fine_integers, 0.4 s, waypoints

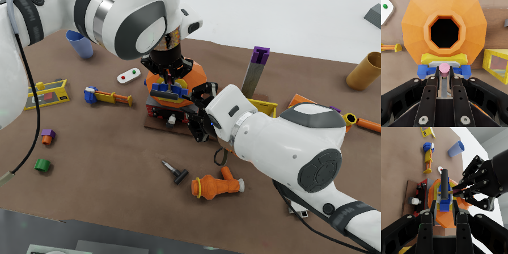R 454 68 264, 54 65 -53, 71 -1 70, 29. L 554 136 217, 9 -1 -100, -1 -100 1, 17. Camera 140 4 763, 45 8 -89, 19 -98 1
45433,6813,26382,16142,21751,14950,2870,55354,13610,21706,31300,-130,1461,1674

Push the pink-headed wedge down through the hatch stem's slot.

45433,6813,26382,16142,21751,14950,2875,53682,13612,20089,31276,-145,1496,0
